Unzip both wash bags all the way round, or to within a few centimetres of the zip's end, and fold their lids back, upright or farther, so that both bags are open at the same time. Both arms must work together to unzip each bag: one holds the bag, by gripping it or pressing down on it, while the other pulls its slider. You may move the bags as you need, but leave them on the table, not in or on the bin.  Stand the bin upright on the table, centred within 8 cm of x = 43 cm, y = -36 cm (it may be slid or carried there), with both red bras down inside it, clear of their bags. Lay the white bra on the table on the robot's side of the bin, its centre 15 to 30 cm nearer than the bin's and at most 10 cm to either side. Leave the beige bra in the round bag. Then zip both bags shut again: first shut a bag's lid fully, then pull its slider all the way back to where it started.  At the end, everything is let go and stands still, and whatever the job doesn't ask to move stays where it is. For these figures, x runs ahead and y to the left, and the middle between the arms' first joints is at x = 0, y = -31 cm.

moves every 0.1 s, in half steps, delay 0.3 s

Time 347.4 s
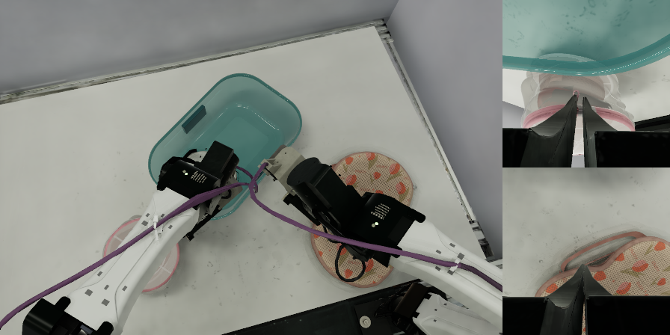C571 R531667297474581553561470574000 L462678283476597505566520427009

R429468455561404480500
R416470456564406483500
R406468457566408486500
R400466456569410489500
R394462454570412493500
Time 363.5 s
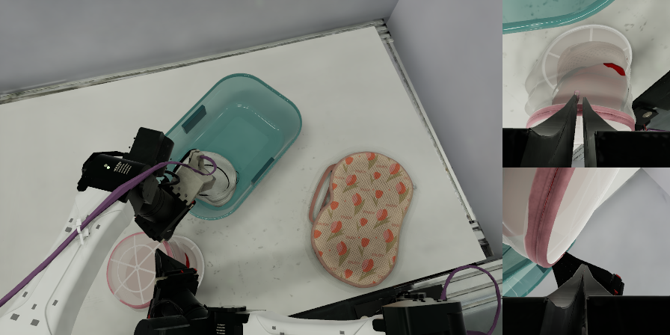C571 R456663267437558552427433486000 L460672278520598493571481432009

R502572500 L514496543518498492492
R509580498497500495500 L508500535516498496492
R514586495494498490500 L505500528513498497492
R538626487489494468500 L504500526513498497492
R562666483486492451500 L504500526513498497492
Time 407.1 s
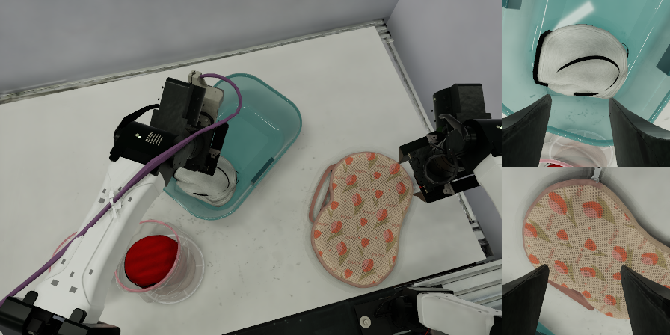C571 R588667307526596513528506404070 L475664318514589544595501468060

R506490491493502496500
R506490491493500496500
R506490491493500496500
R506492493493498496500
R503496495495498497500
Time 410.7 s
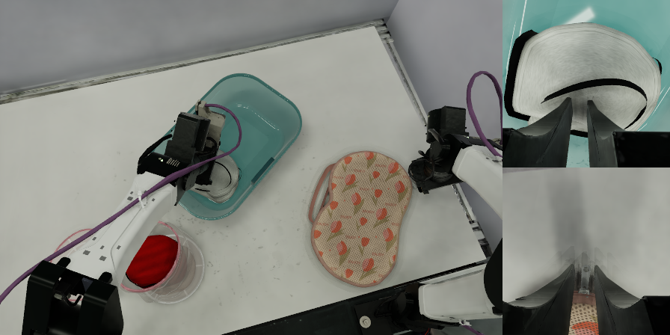C571 R607695312544589508519499402020 L474690320515587547595501469017

R500500498500500500493 L495524480491500502490
R500500498500500500493 L495524480491500502490
R500500498500500500493 L495524480491500502490
L495524480491500502490
L495524480491500502490
L495524480491500502490
L495524480491500502490
L495524480491500502490
L495524480491500502490
L495524480491500502490
L495524480491500502490
L495524480491500502490
L495524480491500502490
L495514480491500502490
L497504481491500502490
L496492483491500502490
L496480483491500502490
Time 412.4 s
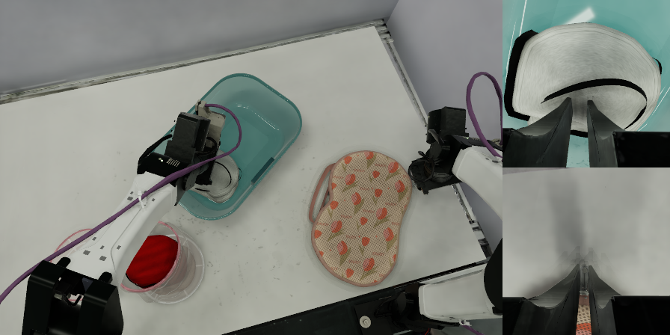C571 R607695313544589508519500402009 L474690320515587547595501469017

L498468485491500502490
L498458485491500502490
L498452491
L502446499
L503452505
L505458505
L504462507
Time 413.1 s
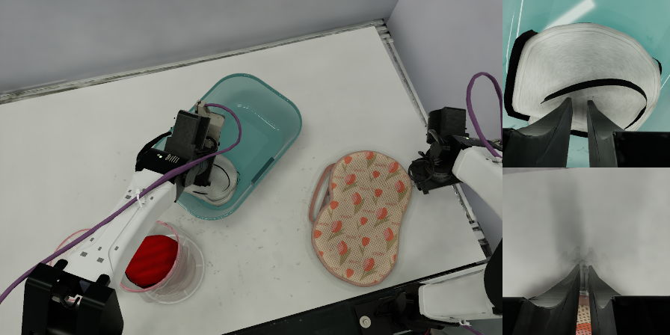C571 R607695313544589508519500402009 L474688317513590542595501469017

L504464507
L506464510507500498490
L505462512507500498490
L505466512507500498490
L504472507507500498490
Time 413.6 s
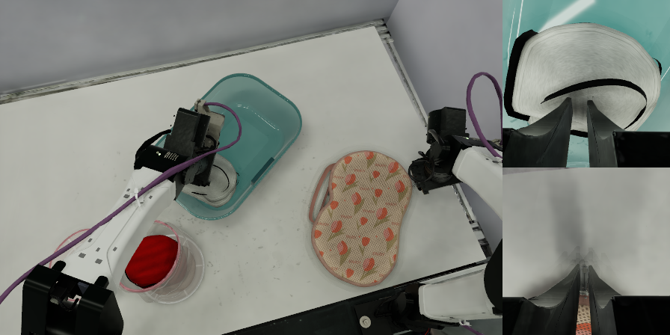C571 R607695313544589508519500402009 L473687316513590541595501469017

L501482502
L500486498
L500486498
L500486498
L500488498
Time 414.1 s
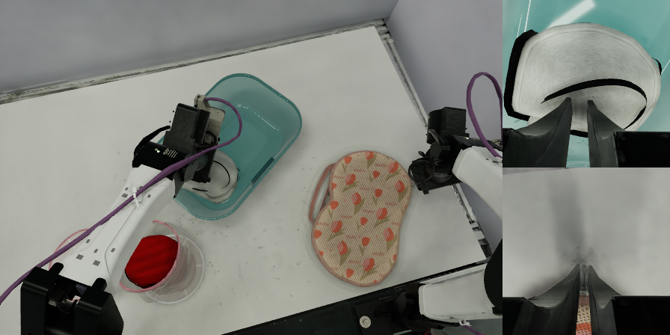C571 R607695313545589508519500402009 L474685318513590542595501469017

L500490498
hold
L501506496
L499510496
L499512498
L499510498
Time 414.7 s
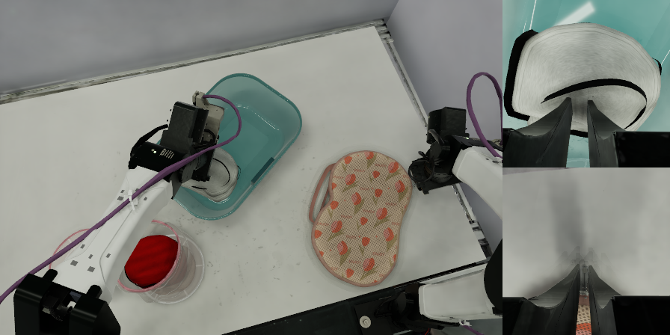C571 R607695312545589508519500402009 L474681318514588545595501469017

L500508500
L500506500
L500506500
L500506500
L500506500
L500506500
L500472502
R500498502 L501440504
R501496502 L500396506
R501496504 L503360511
R498496485500518508492 L512356485500504500490
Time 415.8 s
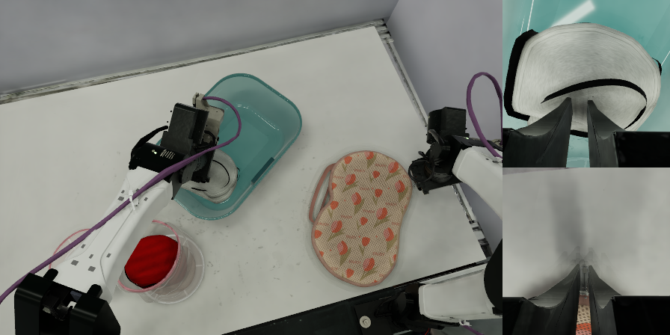C571 R607695312545589508519500402009 L474682317514589543595501469017

R495496464498534514492 L519374451493510502490
R485496438499556527492 L538434392486520505490
R469498420501570537492 L559468350486530505490
R451496415504574532492 L575484327493538502490
R440496419504576524492 L581482329500540500490
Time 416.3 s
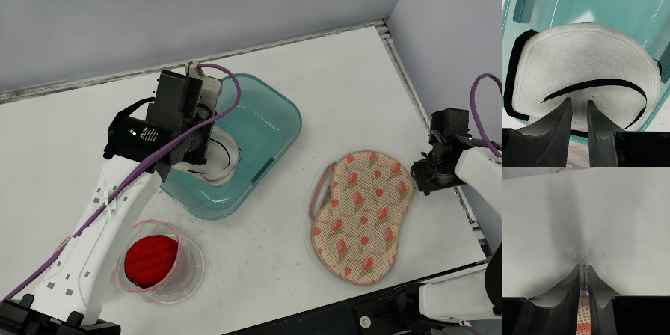C571 R608695310544590505512500401009 L476659319515587547595501468017

R440496435504564517493 L582482349505538497490
R445496449503556513493 L582488364507536496490
R458498471501538511493 L579510378505532495490
R469498486502526509493 L573530384505530495490
R476498496502516509493 L549558428503516495490
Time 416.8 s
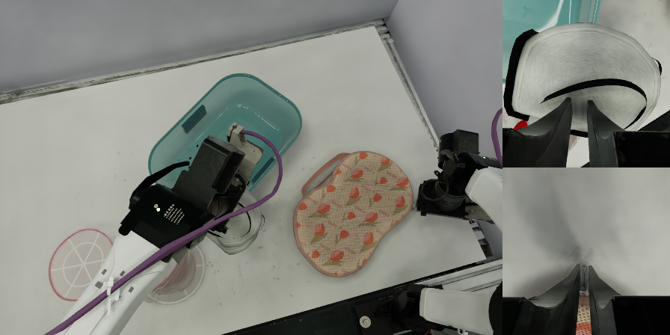C571 R604695295533594491473500404009 L490657286523590536584501446017

R480498499502510509493 L529576468505504495490
R480498499500506508493 L514586510505496495490
R480498499500506508493 L510590527508492494490
R482498499500504508493 L511586540508494492490
R487498501500502506493 L508588550508494494490
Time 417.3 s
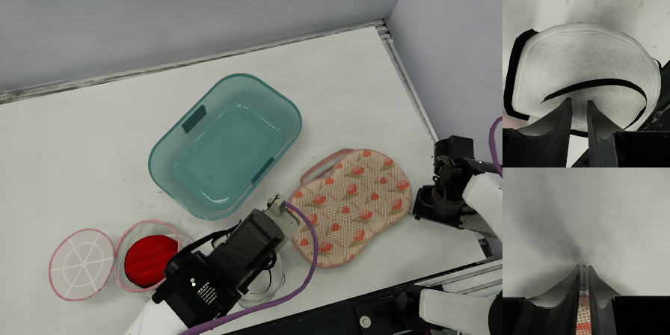C571 R602695293531594488462501408009 L499668265529591530572500431017

R495496503 L505584553505494495490
R499496504 L504580549505496497490
R501496504 L505562536
R503496505 L507548529
R503496505 L507530522502502499534
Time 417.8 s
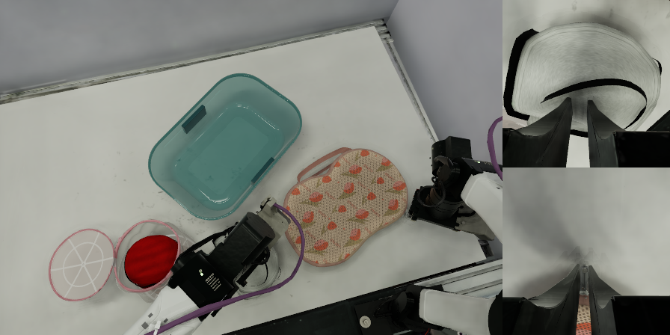C571 R599695292527595487460499409009 L499682268529590533574500433017

R503498505 L504522517502502500534
R503498505 L501518513500500500530
R503498505 L498518508
R503498505 L497520505
R503498505 L495522503
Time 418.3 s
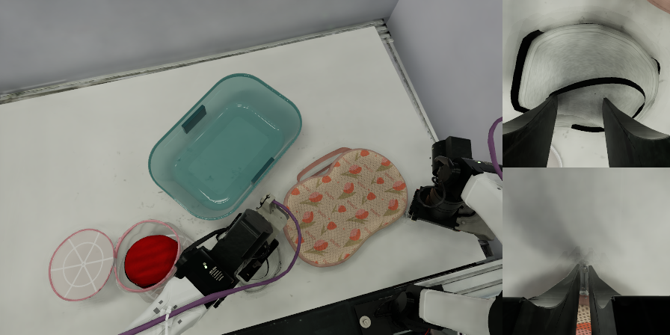C571 R599695292527595487460499409009 L500689272531588536575501434048

R500500500 L500500500500500500500
L500500500
L502494500
L502494500
L502492500
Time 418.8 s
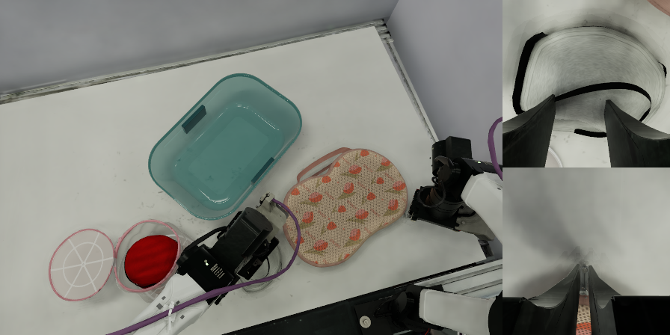C571 R599695292527596487460499409009 L499690273531588536575501434050

L502492500
L502456499500500498460
L502422499500500498460
L516394504505516503462
L534370513513532505472
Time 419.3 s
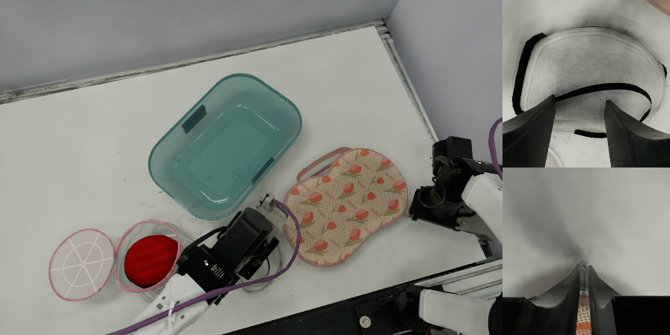C571 R599695292527596488460500409009 L499690273531588536575501434044

L551382517524558512474
L557410510528576520475
L562442501530590528475
L564460506531596533490
L567470513533598533490
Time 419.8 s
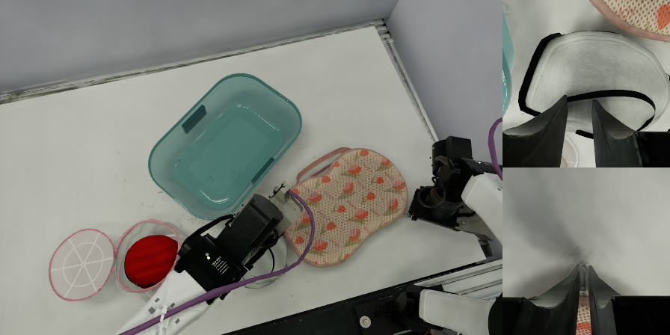C571 R599695292527596488460500408009 L504675277533587537565507424026

L568472517535598532490
L578484518538600530490
R501502496 L590498519539600526490
L598514521541600525490
L604522522542600523490
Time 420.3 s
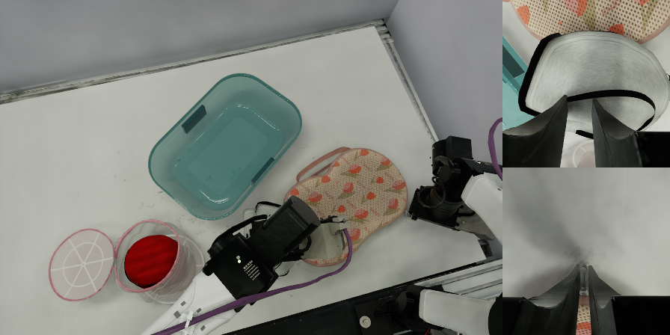C571 R599695292527596488460500408009 L516669279538586534513531406026

L609516528545600518490
L616506532548602514490
L620504533551602511490
R497500497 L625514530551602511490
R497500497 L610522522545588511490
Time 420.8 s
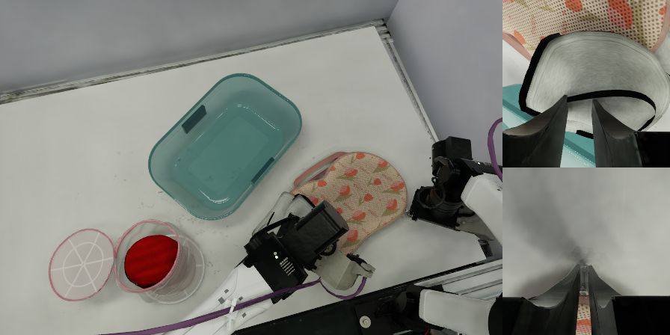C571 R599695292528595488460500408009 L528675282540587528460544420026

R496500499 L594526513536576511490
L566530500523552506482
L544532497514532502500
L533532494507518498500
L523550489502512499500
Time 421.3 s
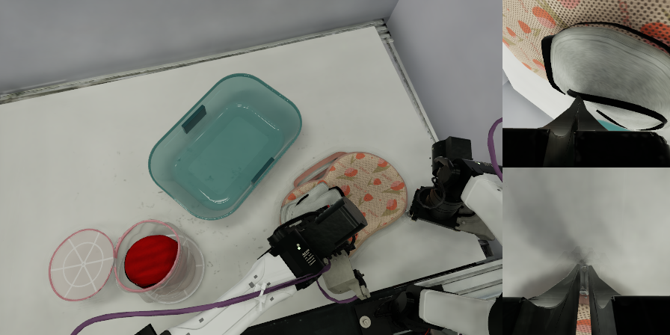C571 R599695292528595488460500408009 L545680289548584527422554468000

L516572486498508501500
L511590482495506503500
L490612466484504514500
L466640448473502526500
R499502498 L436672426461500542500
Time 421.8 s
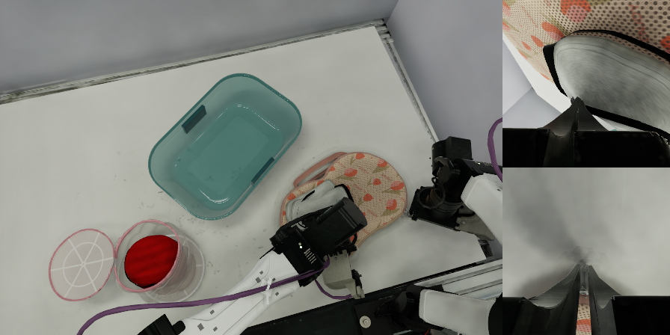C571 R599695292528595488460500408009 L550681292553579530422560481000

R499504498 L410702407449498555500
R499506498498500501493 L383728386438498567500
R499508498 L356756366428496579500
R498508500 L327776345417494590500
R498510501 L299798323408492601500
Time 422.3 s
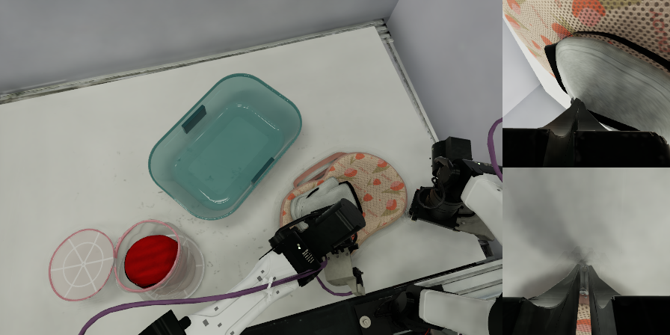C571 R599695292528595488460500408009 L552682293557575533425564484000

R500506502 L303786326411492599500
R500506502 L305784326411492599500
R499504504 L307776327411492597500
R499502504 L307770327412492595500
R499502504 L308768329412492595500
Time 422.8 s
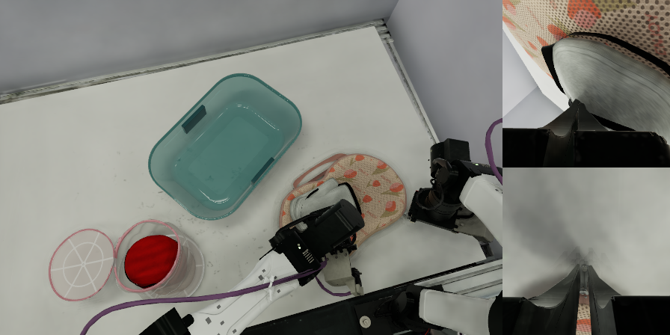C571 R599696291528595487459499409009 L552684293556576532424563483000

R499502504 L308768329412492595500
L307770327412492595500
L309768327412492595500
L309768327412492595500
L306772329412492595500
L308768329412492595500
L341720356428494579500
L372674385442494564500
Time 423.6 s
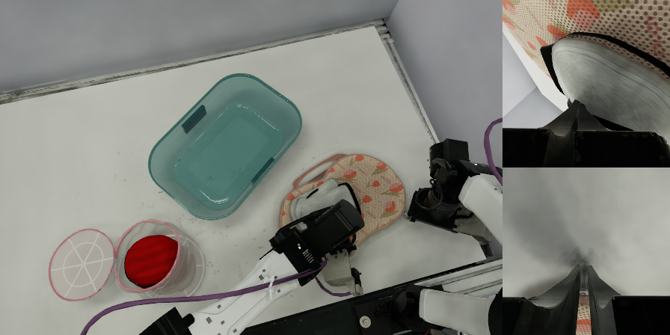C571 R599697291527595487459499409009 L551684293556577532424563483000

L404632414455496548500
L436586442469498533500
L469546469483500518500
R503498503 L501498496497500503500
R503498503 L502486492
R503498503 L502476490495502505500
R503498503 L501466488495502505500
R503498503 L501454490495502505500
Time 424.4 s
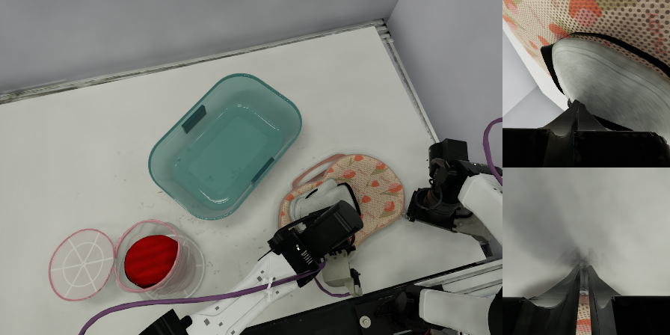C571 R598697291527595487460499409009 L551684293556576532424563484000

R503498503 L502448490
R503498503 L504440491
R504498501 L506446491
R504498501 L506452493
L508452494
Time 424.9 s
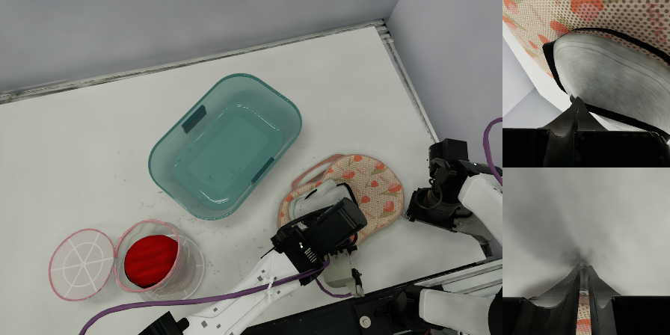C571 R598697291526596487460498408009 L550682292553579530422559482000

L510452494501500494500
L511450497502500492500
L511450497504500493500
L511452499504500493500
L507460498501500494500
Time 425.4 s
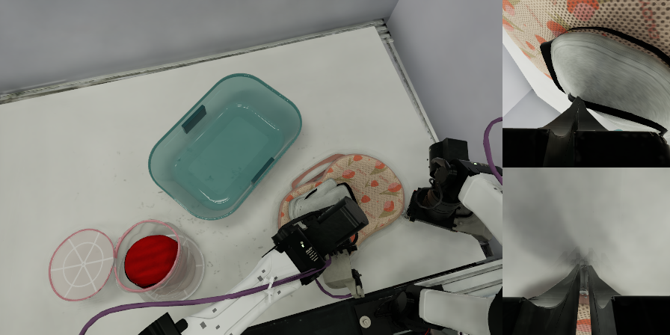C571 R598697291526596487460499408009 L549682292552581529420558481000

L504472499
L502490499
L499506496
L499512496
L499512498
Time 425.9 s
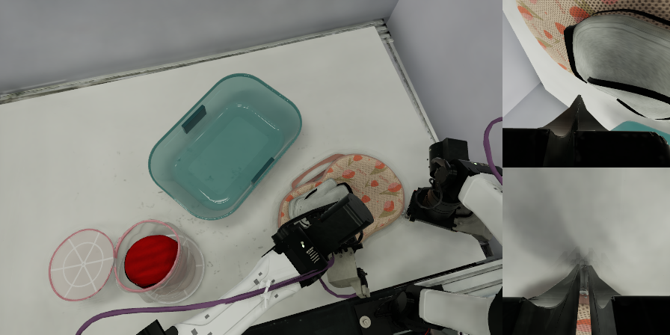C571 R598697292526596487460499408009 L551674292554578531422561483000

L499512498
L500510498
L500510498
L500510498
L500510500
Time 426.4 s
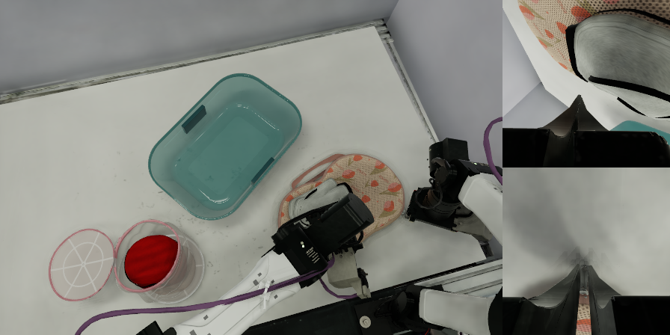C571 R598697292526596487460499408009 L551674292554578530422561482000

L500510500
L500510500
L500510498
L500508500
L500510500
L500508500
L500508500
L498506500489482495540
L496504501476464490540
L493500502461440482540
L493494504450422477528
L490496506445410474524
L483500504440402475514
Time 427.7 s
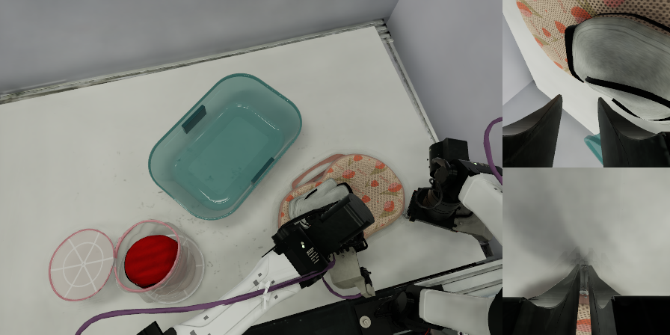C571 R598696291527596487460499408009 L550674292554578530426562472040

L477508502439398474500
L475510502437396474500
L472510503437396474500
L474506504437394474500
L472504505439394472500
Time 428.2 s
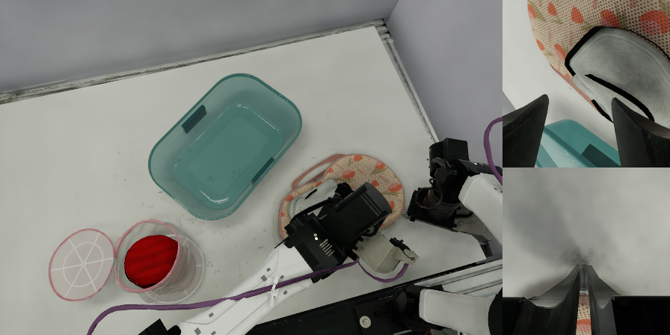C571 R598696291527595487460499408009 L551671293554578532464556425065

L468504511441392473500
L464506511444398476500
L469504515450404477500
L474506512459420481500
L477506511469434486500
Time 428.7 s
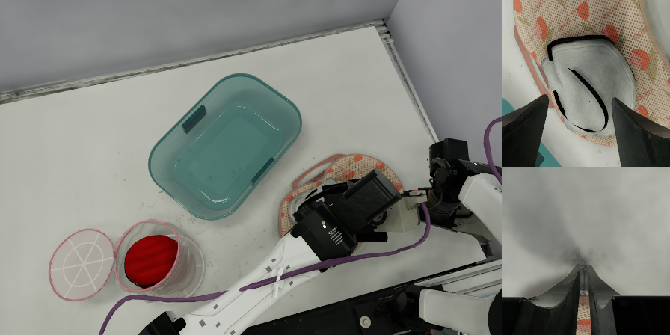C571 R598696291527595487460499408009 L550669291550580533522525406066

L481506512479454493500
L486506515490470498500
L487504517496482499500
L487506519500488502500
L487506519501490502500
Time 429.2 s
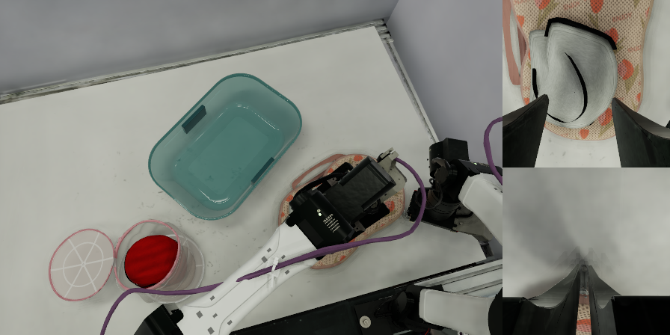C571 R598696291527595487460499408009 L548669291546582533558500419066

L487506519503492503500
L487504519503494503500
L490504514
L496504509
hold
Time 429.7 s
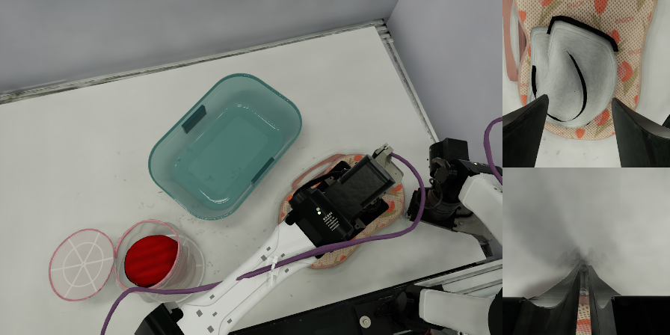C571 R598696291527595487460499408009 L548669292545583534563499422066

hold
L504498499
L505496497
L504496499
L504496499
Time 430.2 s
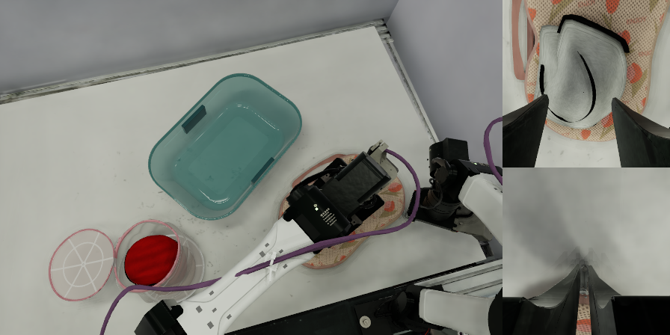C571 R598696291527595487460499408009 L546670293543583536564500423066

L504496499
L504496499
L504496499
L502496499
L502496499
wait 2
L500522500497500503500
L498546500494500507500
L499568498494500509500
L499584498494500509500
L495580495494500507500
L493576496494500507500
L495560497
L499550498
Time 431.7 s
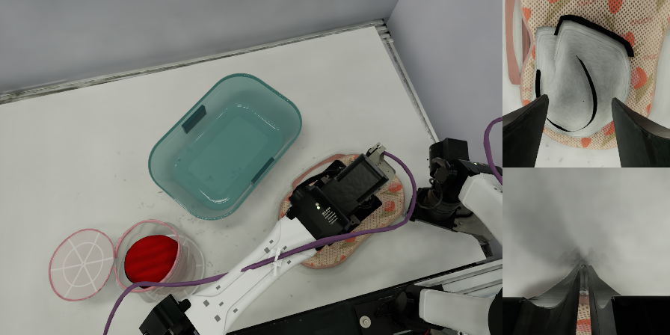C571 R599696291527595487460499408009 L547676294541584535564500423066

L495540497
L493534494
L491530494497500505460
L490530491497500505460
L490530491497500505460
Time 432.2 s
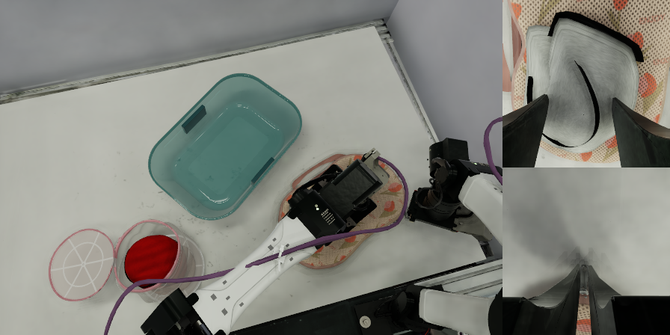C571 R599696291527595487460499408009 L547682294541584535564500423066

L488530491495500505464
L486528490494500507466
L485528488494500507466
L485528488494500509466
L485528488494500509490
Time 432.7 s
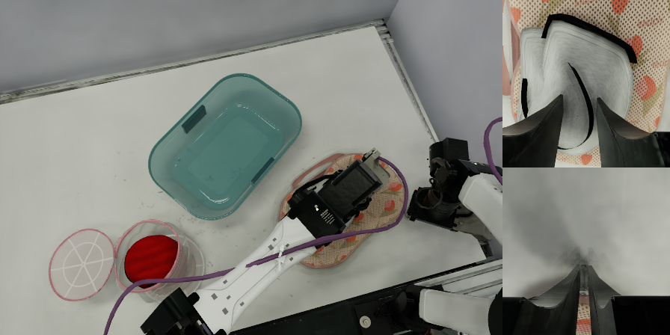C571 R599696292527595488460499408009 L548682295542583535564500423035

L485528488494500509490
L485528488494500509490
L485528488494500509490
L485528488494500509490
L485528488494500509490
L485528488494500509490
L485528488494500509490
L485528488494500509490
L485528488494500509490
L485528488494500509490
L485528488494500509490
L485528488494500509490
L485528488494500509490
L485528488494500509490
L485528488494500509490
L485506488494500509490
L486484490494500509490
L473460485494500509490
L463438482494500507490
L424448464497498505490
R501502504 L392450448
R501502504 L361446438
R501502504 L355444447505496495490
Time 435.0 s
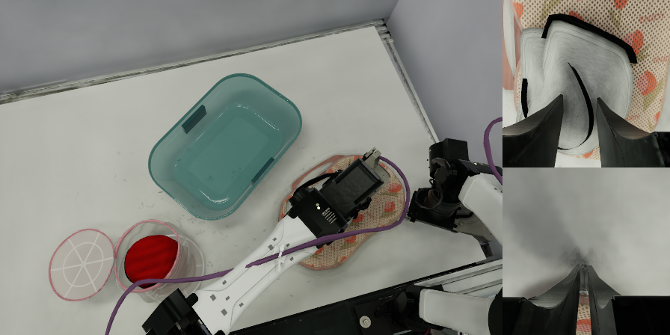C571 R598696291527595486460498408009 L547681294540585534564500423035

R501502504 L372448461509496488490
R499502504 L382456462510498486490
R499502504 L389470459509500488490
R499502504 L393482456509502488490
R501500504 L427510469509504490490
